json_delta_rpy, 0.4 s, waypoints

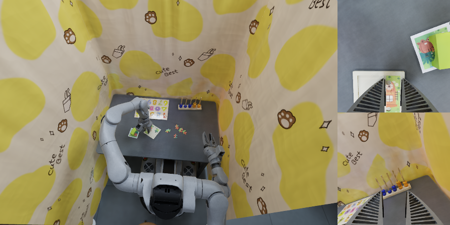R 426 -262 212, 97 16 -17, 7 -91 -41, 47. L 510 211 22, 0 -1 -100, 49 87 0, 32. Camera -159 3 1384, 54 2 -84, 8 -100 2

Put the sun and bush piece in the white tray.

{"right": {"position": {"x": -0.3, "y": -0.3, "z": -0.5}, "rotation": {"roll": 0.1, "pitch": 0.0, "yaw": 0.1}}, "left": {"position": {"x": 1.6, "y": -4.6, "z": 14.4}, "rotation": {"roll": 0.1, "pitch": 0.1, "yaw": 3.6}}}
